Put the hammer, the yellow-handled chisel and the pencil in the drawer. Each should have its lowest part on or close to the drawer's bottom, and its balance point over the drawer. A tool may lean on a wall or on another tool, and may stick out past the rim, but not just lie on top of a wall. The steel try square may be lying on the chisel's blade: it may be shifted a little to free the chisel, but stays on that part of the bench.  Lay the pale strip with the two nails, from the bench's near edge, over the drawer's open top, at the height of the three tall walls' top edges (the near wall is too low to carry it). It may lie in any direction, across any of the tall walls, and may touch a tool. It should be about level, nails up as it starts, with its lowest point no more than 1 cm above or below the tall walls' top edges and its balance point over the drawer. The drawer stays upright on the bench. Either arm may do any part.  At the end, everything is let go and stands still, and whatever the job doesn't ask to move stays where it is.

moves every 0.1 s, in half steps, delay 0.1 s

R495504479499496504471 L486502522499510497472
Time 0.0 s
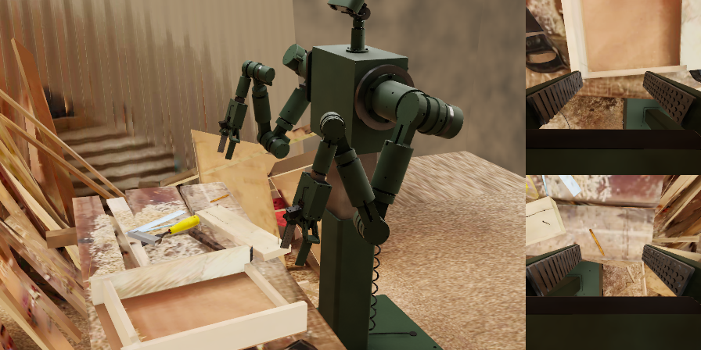C520 R462689811473595487465503594087e505676836 L517687603472596492465498594087e571671618

R488508457496494505471 L473504545499518496473
R484514439495490507481 L458504570498528493482
R480518425497488509500e510502531 L447506587496538492500
R479522416497486509506e505498534 L443506594496540492506
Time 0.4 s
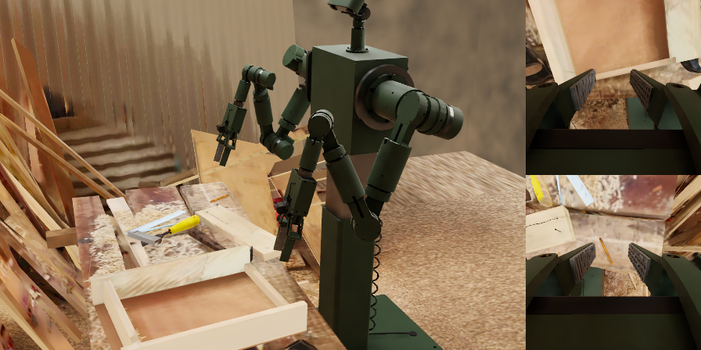C520 R459690802469593482461504592052e507677836 L511688613475597494478500598054e567670620

R476522415496486511500 L441506598497542490500
R476520413494486511500 L441504598497542490500
R478522409494484511500 L441506598495540490500
R478522409494486511500e495496507 L439506597497540490500
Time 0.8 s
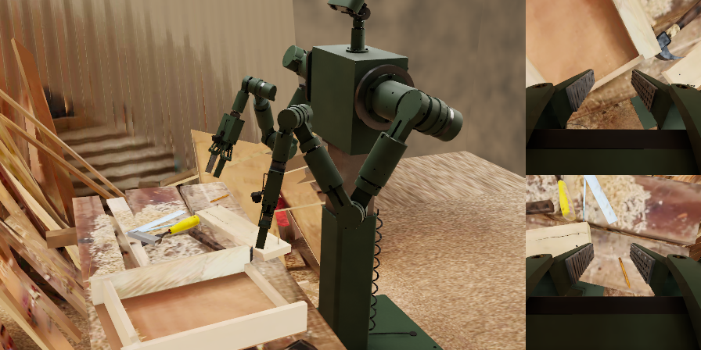C520 R452695780463589474449504586057e509677839 L497690637482598499515503599058e555664627

R477522411494486511500e488494509 L439504597497542490500
R474520412494486511500 L441504598496542492500
R475520410494486511500 L441504598496540492500
R475520410496486511500 L442512596495542490500
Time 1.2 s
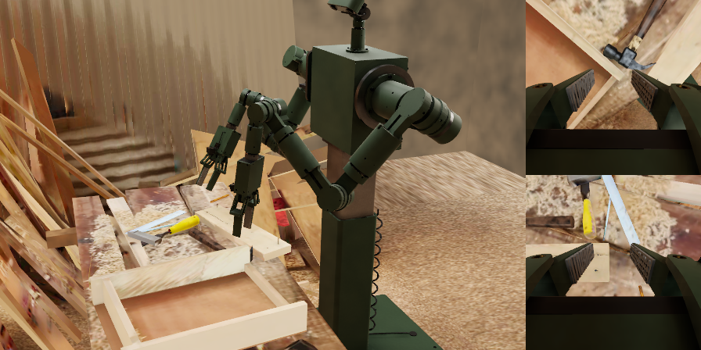C520 R447699759459584464440504580057e508676839 L483692659489599502546503589058e544654635

R476522413496486511500e476488496 L443518594495544490500
R480518420494486511500e473486503 L451534582495542490500
R480516431497488509500 L457550572495540490500
R485512448497492508500 L473546545498530493500
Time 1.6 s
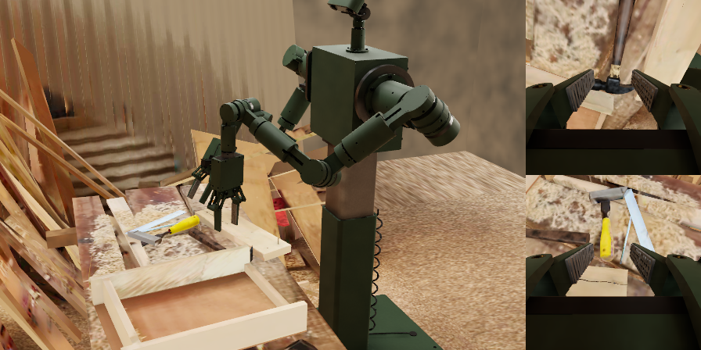C520 R442703740456578456431502573057e504675837 L471699679498600501573501569058e534641644

R490508464496494505500 L485538524499520496500
R495506483e484492503 L494520511499510497500
Re485492505
hold
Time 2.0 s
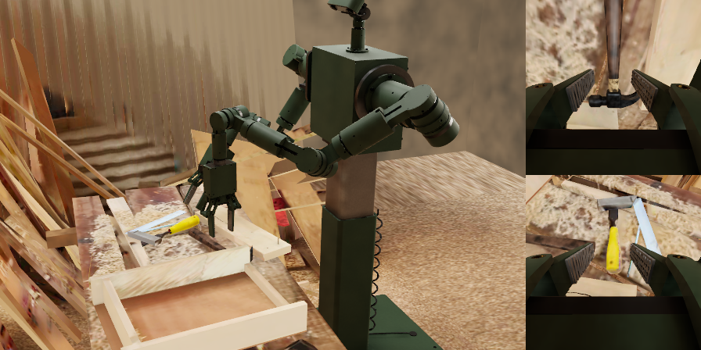C520 R440705733455576453429501570057e502674836 L468705683501600500581499559058e532636650

hold
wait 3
R499518496500504500500 L499520502
R498538489 L501540503
R498546489503504499500 L504546501
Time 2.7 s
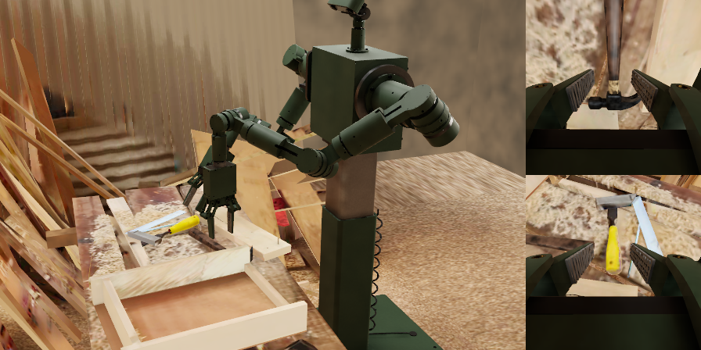C520 R439707733454576454430501571057e503674836 L468708684501600500581499559058e532636650

R498546493 L502548501
R499542496 L502544501
R500540500 L503538499
R501530503 L503528499
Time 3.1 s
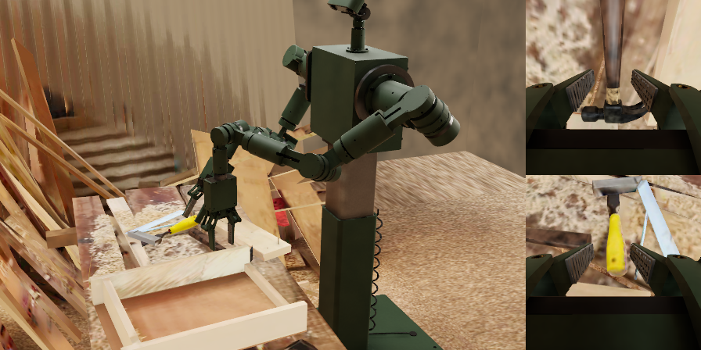C520 R439716731454577455431501572057e505675836 L468717684501600500581499559058e534640650

R501520503 L502520501
R500510500500502500460 L500510500500498500460
R500502500500502500460 L500502500500498500460
R500500500498500499460e494498506 L500500500500500500460
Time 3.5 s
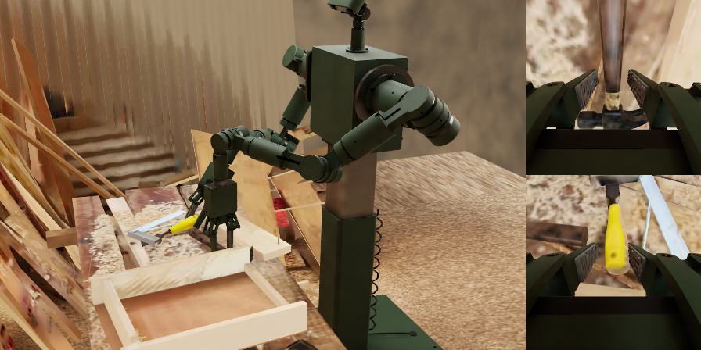C520 R439720731454577456431500573039e507676837 L468721684501600500581499559038e535641651

R500500500498500499467 L500500500500500500473
R500500500500500500467 L500502500500500500473
R500500500500500500467 L500500500500500500473
hold
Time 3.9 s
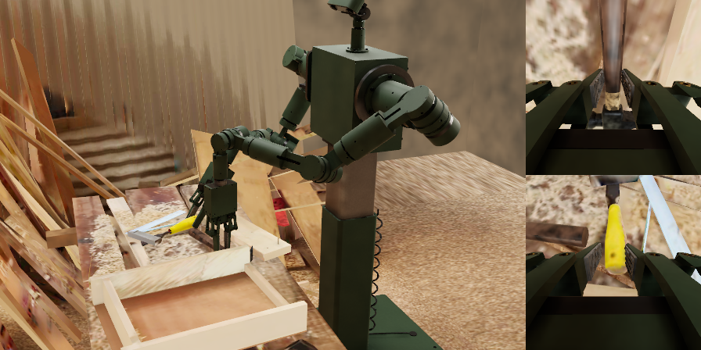C520 R439720731454576455431501573034e506676837 L468721684501600500581499559028e535641651

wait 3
R500490500503500497490 L500474500
R500478500506500494490 L500446500
R499468497509500493490 L498414499
R499462497510500491490 L497392501
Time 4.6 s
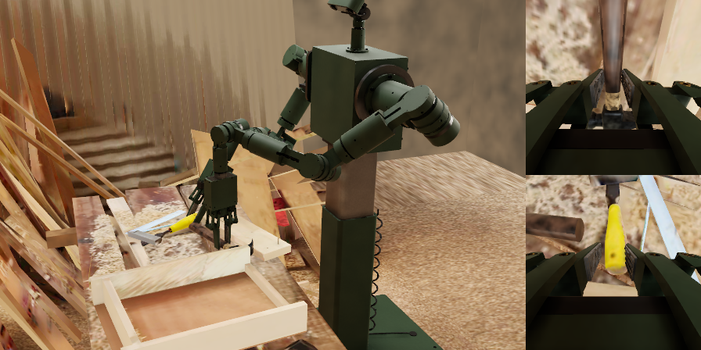C520 R439718732457580458431501573034e503674834 L468713684501600500581499559028e533638650

R499456496510500489490 L494392481499508502490
R499456497510500489490 L491396461499516502490
R499454497510498491490 L486438427500530500490e487464442
R502454501510498489490e453460464 L483476400499540502490e494484421
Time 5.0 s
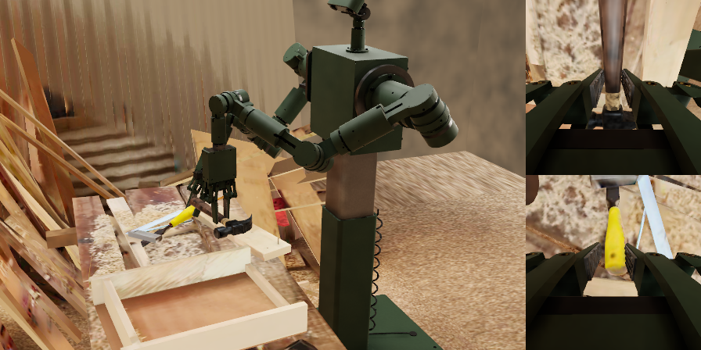C520 R440710732463586465432501573034e495669825 L468693680501600499584499554028e530631648

R504456501510500489490e455458467 L483492388499540502490
R503456503510500491490 L484498390500542500490
R506456506510500491490 L484498390499542502490
R506458506510500491490 L484498390499542502490
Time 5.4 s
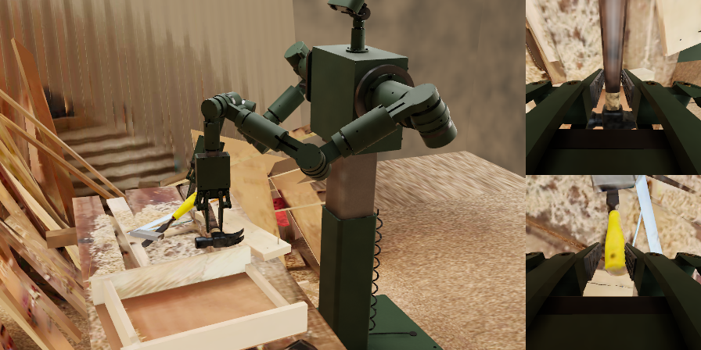C520 R441700733472592474431500573034e486660816 L464690654500600499598500518028e530627629

R509454505506500494490 L484498390498540499490
R510452508504500495490 L486498391498540499490e507482456
R510452508 L486498391499542502490e511482459
R510450508 L486498393499540502490
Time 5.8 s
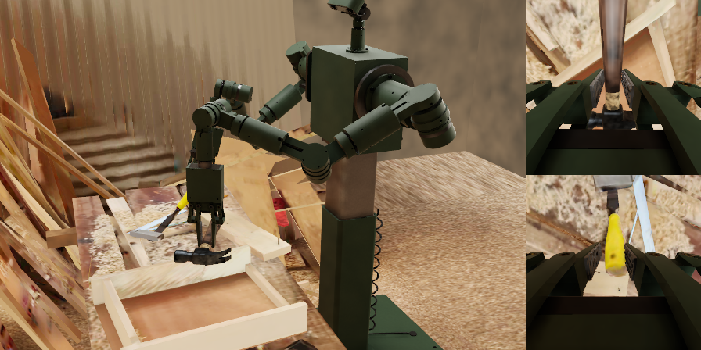C520 R443692735477595478431500573034e482654811 L461690633500600498599500489028e532624619

R508458507 L486508393498540499490
R506464506 L487520395500540500490
R503482503 L492548429500526500490
R501496498 L495576462500512500490
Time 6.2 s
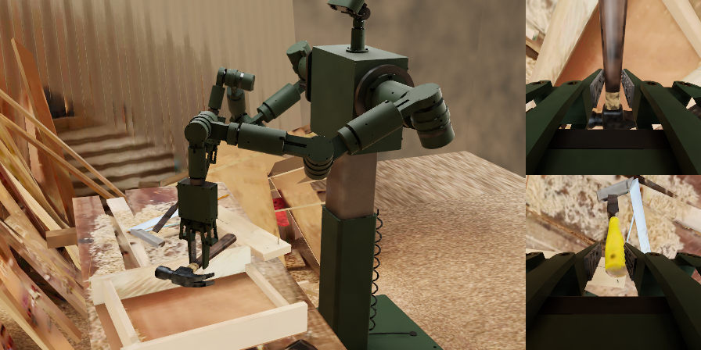C520 R445682737477595478431500573034e480651808 L457694608499600499589501455028e533618611

Re509504488 L499586485e504536512
Re509506488 L503586497e502540518
L502568505
L501550503
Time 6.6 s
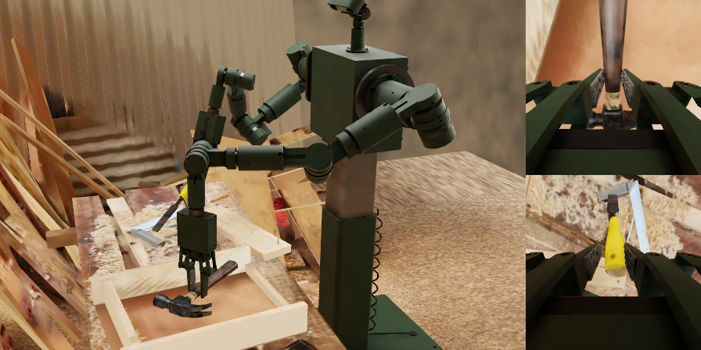C520 R445682737477595478431500573034e481651807 L457712605498600499588501452028e533622614

L502538501
L502528501e500510506
L500514500
hold
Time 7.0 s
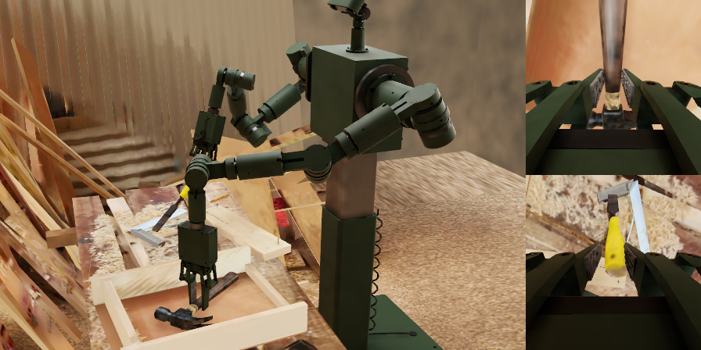C520 R445682737477595478431500573034e481651807 L457719605499600499588501452028e533624616

hold
hold
R507498486497496503490 L500498500499500502525
R513496471492492505490 L500498500499500502525
R519498460489490507490 L501502498500500500523e496494505
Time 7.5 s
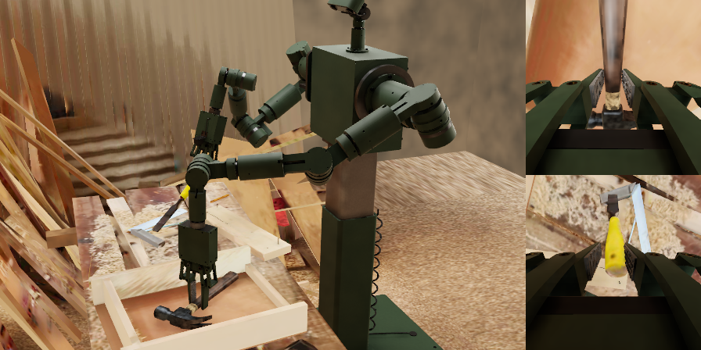C520 R446682735476594476430501571034e482652807 L457719605498600499588501452037e534625615

R523498455487490508490 L500498500500500500506e496494505
R525498448484488509490 L500470500
R527498442483486511490 L500446500
R530502441483484511490 L498416499
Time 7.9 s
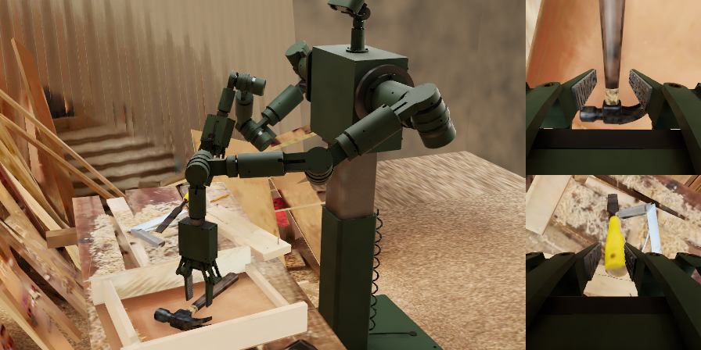C520 R451681724472589463424503564034e485656808 L457715605498600499588501452051e534624615

R533506439483484511490 L498390499
R532510441483486511490 L497384508
R531510439483484513490 L499382515
R530514441483484513490e510518531 L502410554500496500500
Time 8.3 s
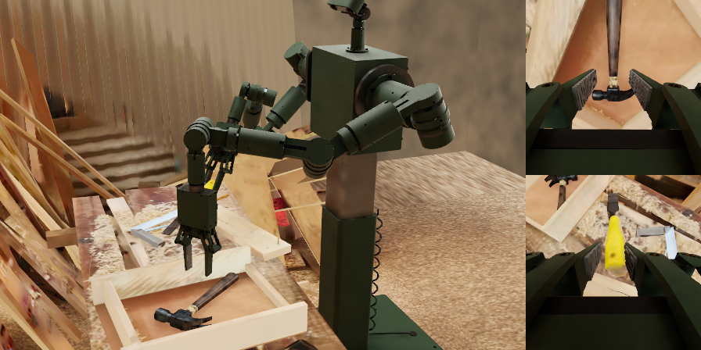C520 R458682709470580447416504554034e490662811 L458692606499600499588501452051e533618613

R530516441483486511490e504514536 L505436591e486506539
R527518448483486511490 L507464609500496500500e488526551
R527518450484486509490 L508486618500492500500
R522518457488488509490 L510492619500494500500
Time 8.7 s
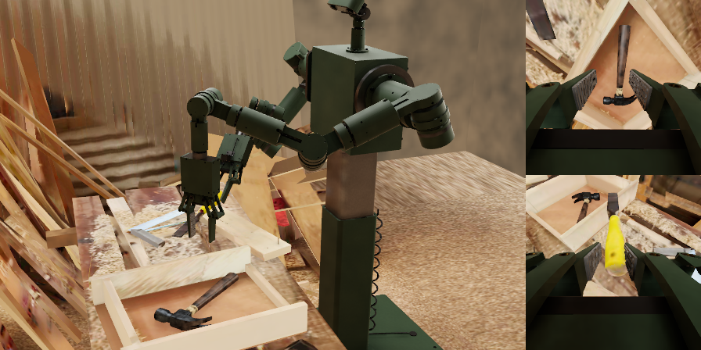C520 R464684697470569435410503544034e493666816 L459680623499600499589500455051e530617619

R519516464491490507490e495502519 L510490619500494500500
R517514472492494505490e487496519 L510490619500494500500
R510510478492496505490 L510490619500494500500
R504506489 L510490612500496500500
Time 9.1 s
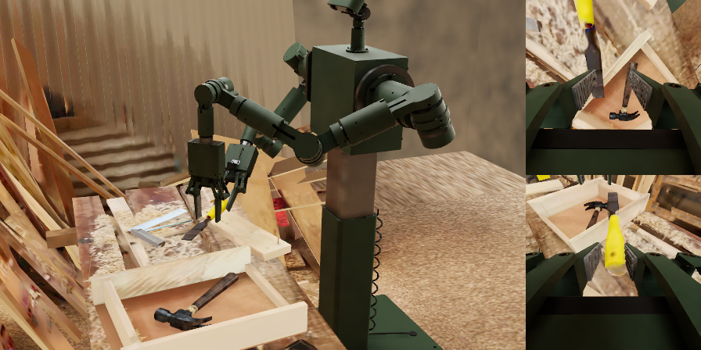C520 R468687689471562427407501537034e494667820 L461678650500600498592500460051e528620632

R500504500 L511490604502496501500
Re482488504 L509492576
Re479486505 L505494551500498500500e500492540
L502496524e500494523
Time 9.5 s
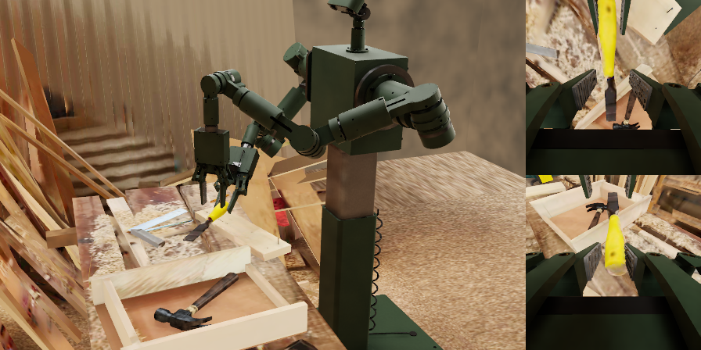C520 R469688688472560425407501536034e493667822 L463676672500600499593500463051e527619645

L500498506
hold
hold
L501518498
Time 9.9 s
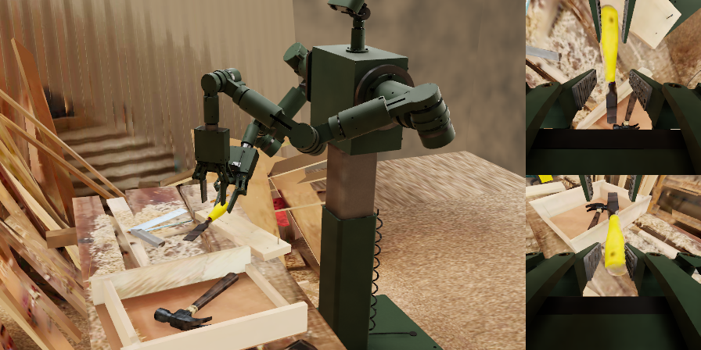C520 R469688688472560425407501536034e492666822 L463676674500600499593499464051e527619648

L501538498
L503550499
L502552501
L500540500
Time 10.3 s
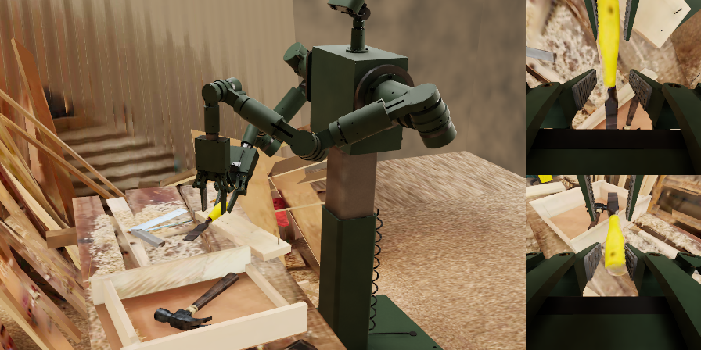C520 R469688688472560425407501536034e492666822 L463684674500600499593500464051e528624647

L501528498
L503514499501500498460
L503502499500500500460
L498498499500500500461
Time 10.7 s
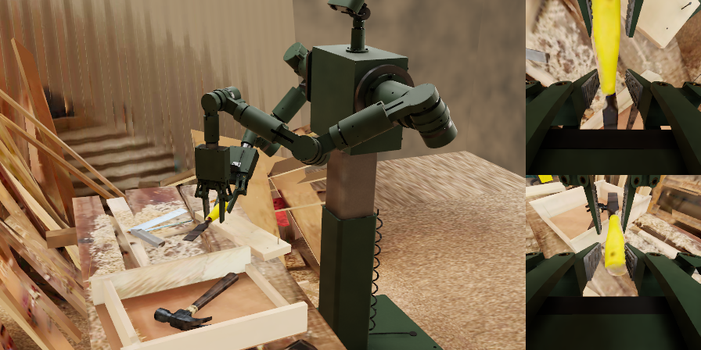C520 R469688688472560425407501536034e492666822 L463690674501600499593499464039e529626647

L500500500500500500472
L501498498500498500472
L501500498500498500472
hold
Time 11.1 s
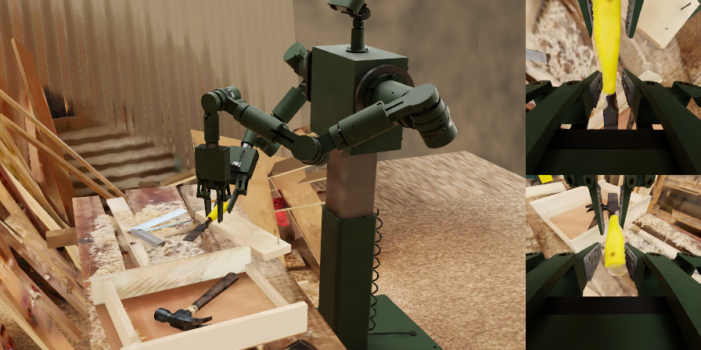C520 R469688687472560425407501536034e492666822 L463689674501600499593499464028e529626647

hold
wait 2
R500500500500500500521
R500500500500500500521
R500500500500500500520
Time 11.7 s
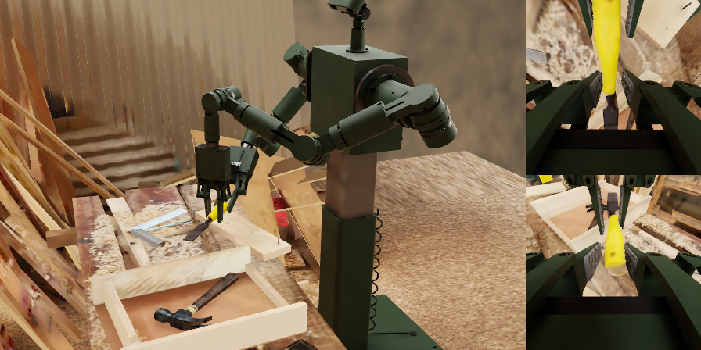C520 R469688687472560425407501536041e492666822 L463689674500600499593499464028e529626647

R500500500500500500507
R509482522
R515466546e486494527
R514468579506504496477e485494541 L508502473
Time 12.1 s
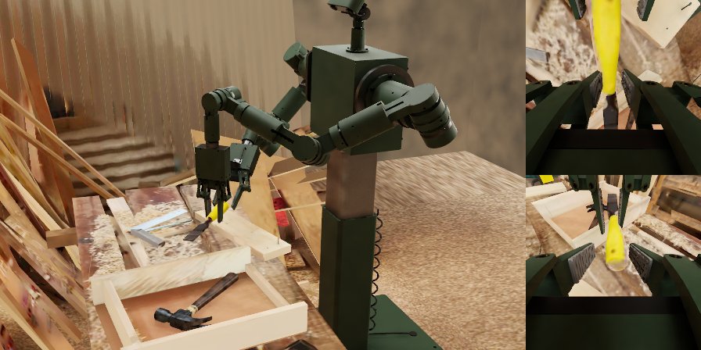C520 R470685691472560425407501536054e491666824 L463689674500600499593499464028e529627646

R510474608511508493477 L516502444500496500490
R498494616512510491485 L525504413500492500490
R490514622515512488500 L531504390500490500490
R488518621517514489500 L534504383500490500490e527536414
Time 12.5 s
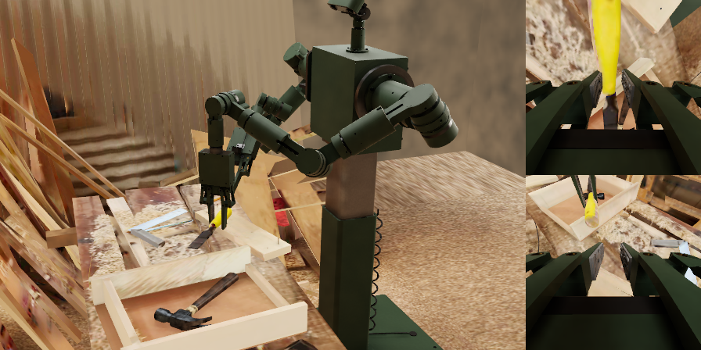C520 R471682711471566431409502541026e489665833 L467689663500600499594499467028e531632639

R486516620517514489500 L535504381500490500490e531530413
R488518621517514489500e513504552 L535504379500488500490
R488518621517514489500e518506551 L535504381500490500490
R488518621516514486500 L537508381500490500490
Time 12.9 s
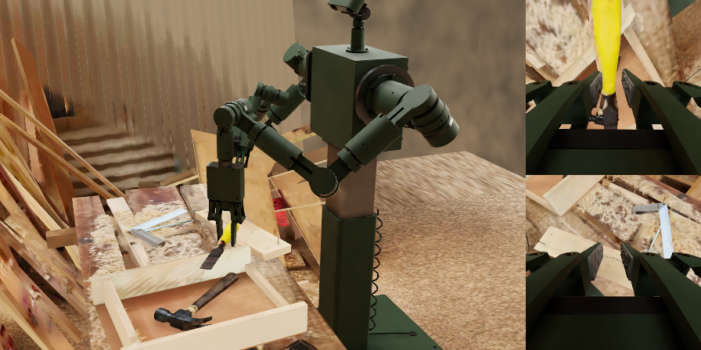C520 R469686739470578444414504551028e490665845 L474690636500600499597499475028e538640621

R485518622515514488500 L537512379500490500490
R487518623517514489500 L526544410500492500490
R487518623517514489500 L517572440500494500490
R486526620517516489500e528498553 L513588471
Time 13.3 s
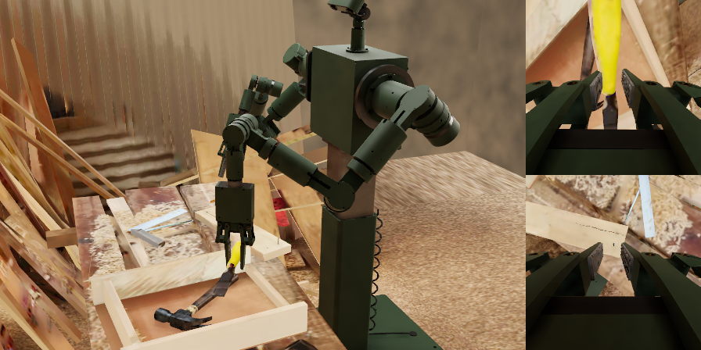C520 R466690766473587458421505561028e493663859 L481695613500600499598500481028e547644607

R488534621519516488500e533498550 L505594493
R493552602517514487500 L504576499
R493570589517514487500 L504558499
R498564559514512490500 L503542499
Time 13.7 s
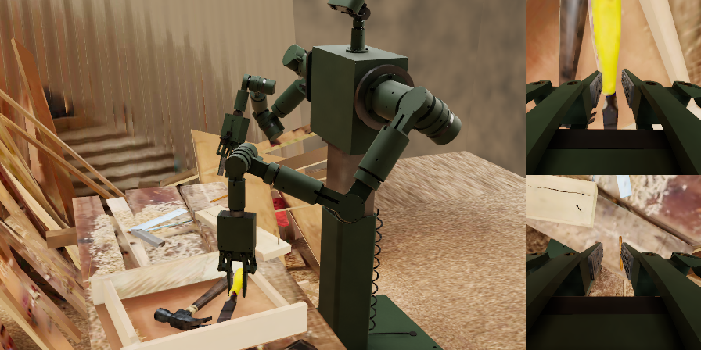C520 R463700794478594475430502571028e500662872 L482714609500600499598500482028e553652606

R500552530510508495500 L503530499
R502528513506504496500 L502516501
R501506504
hold
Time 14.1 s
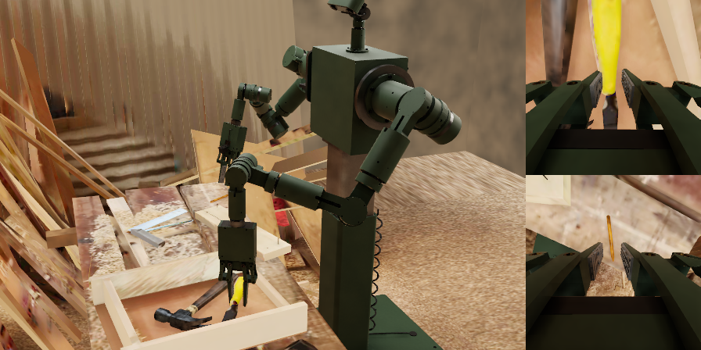C520 R463709800481597482433501575028e504662876 L483720609500600499598499482028e555654606

hold
hold
R500518500 L500498500500500500520
R502536501 L500498500500500500520
R503542503 L500500500500500500520
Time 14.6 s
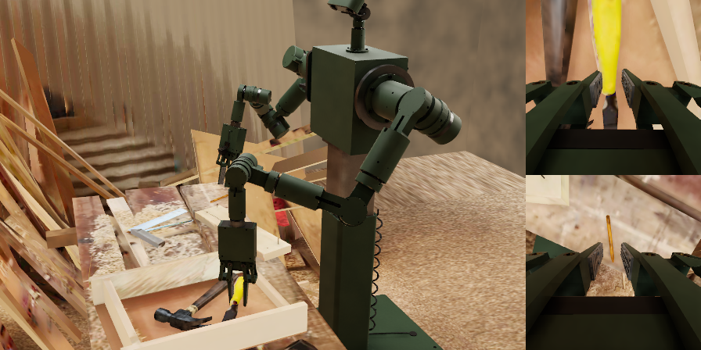C520 R463712800481597482433501575028e505662876 L483720609500600499598499482034e555654606

R501544503 L500500500500500500507
R501538503 L500476500
R503528503e508488520 L500452500
R502518501e500486519 L498426499
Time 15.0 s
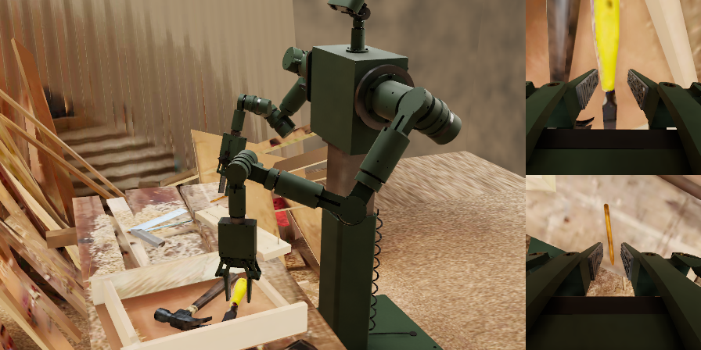C520 R463720800481597482433501575028e509663879 L483716609501600499598499482047e554652606

R499512502 L498408499
R499506502500500500472 L494400504
R501500503500500500472 L492394510
R503500499500498500482 L485410541506502500487
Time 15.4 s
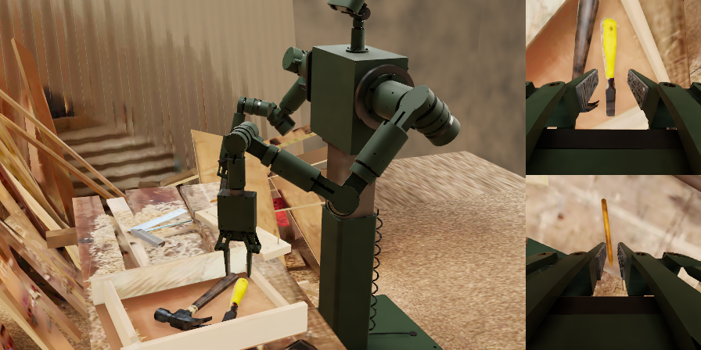C520 R463722801481597482433500575012e509661881 L483696609501600499598499482047e548645606

R501500498500500500494 L479430571513504498487
R500500500500500500494e492488510 L477458581513506498491
R500500500500500500494e491486512 L479482582513506498500
L484494562511504498500
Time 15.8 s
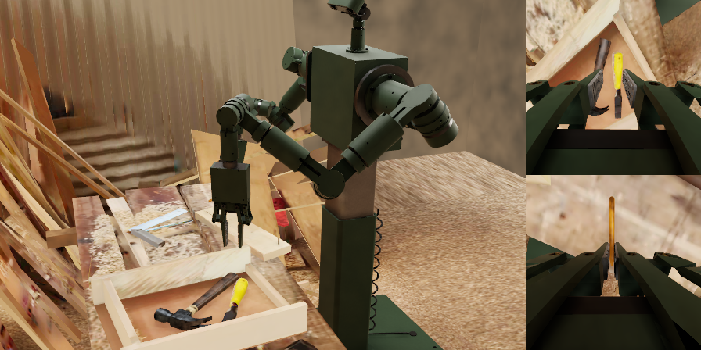C520 R463722800481597482433501574006e508660882 L479684624502600508598499479031e540637612

L489496543507502498500
L494496521
L499498504
hold
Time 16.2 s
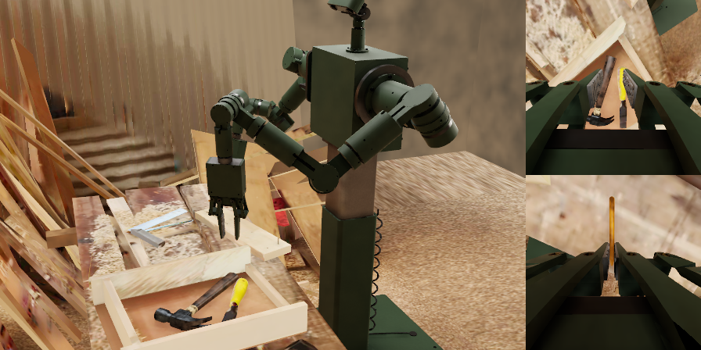C520 R463722800481597482433501574006e508660882 L477683632504599512597499477032e538635616

hold
hold
R500474500
R501446498
R500422477497498501494
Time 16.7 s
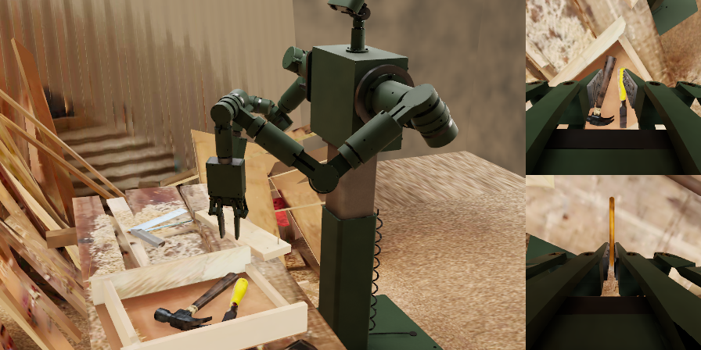C520 R464720801482597483433501574006e507659881 L477683632504599512597499477032e538635616

R500404458497494501494
R502424424497490503494
R502450394496488505494
R505472385497486503494 L496500518503502499500
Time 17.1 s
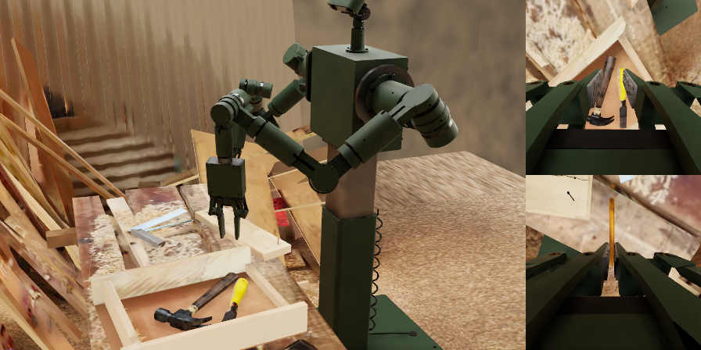C520 R464702789481596481430501571006e493660866 L477683632504599512597499477032e537635616

R508486379496484501494 L492500535505504498500
R509490380497486501494e476506391 L487500546507504498500
R509490382497486503494e481502393 L485500554507506498500
R511490381495484502494 L483498564507506498500
